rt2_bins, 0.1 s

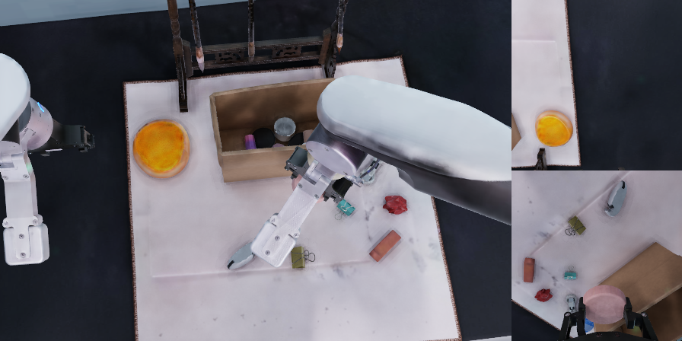R 459 -44 162, 11 7 -99, 58 81 12, 45. L 513 297 198, 22 0 -97, -5 100 -1, 44. Camera 170 48 999, 35 -1 -94, -4 -100 0

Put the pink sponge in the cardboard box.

0 137 134 132 131 126 135 255 128 128 128 128 128 128 95
